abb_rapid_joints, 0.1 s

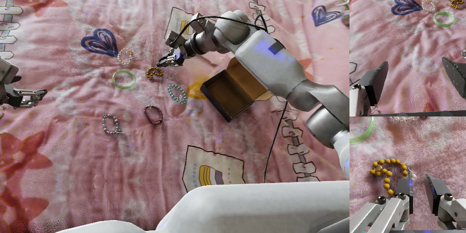R joints -7 76 -28 49 12 -32 -51, 642 48 39, 19 53 -83, 94 -34 0, 19. L joints -13 12 69 -109 -69 16 22, 437 399 196, 61 -36 -71, -50 -86 0, 68. Camera 14 207 873, 44 -20 -87, -8 -98 18
T_ROB_R: MoveAbsJ [-6.8,76.1,-28.5,49.2,11.6,-31.9,-50.8], vmax, fine, tool0;
T_ROB_R: g_MoveTo 18.8;
T_ROB_L: MoveAbsJ [-12.7,11.9,68.6,-108.9,-69.1,15.5,21.9], vmax, fine, tool0;
T_ROB_L: g_MoveTo 68.5;

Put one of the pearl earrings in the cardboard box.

T_ROB_R: MoveAbsJ [-6.4,76.3,-30.5,48.4,13.9,-31.2,-49.4], vmax, fine, tool0;
T_ROB_R: g_MoveTo 0.0;
T_ROB_L: g_MoveTo 69.9;
